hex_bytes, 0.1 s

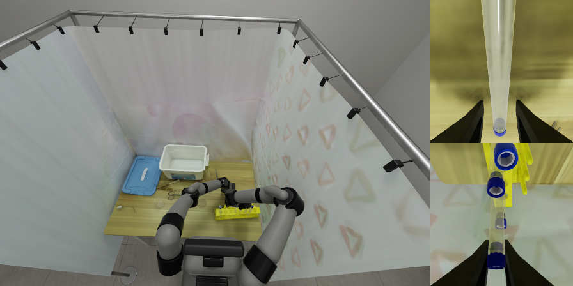R 225 1020 378, 50 87 0, 0 0 100, 15. L 121 1220 564, 1 96 27, -100 -1 5, 32. Camera 1235, 2 77 64, 100 -2 0

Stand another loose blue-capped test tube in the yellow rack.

8127F9821800800800E97800800800800800800A62
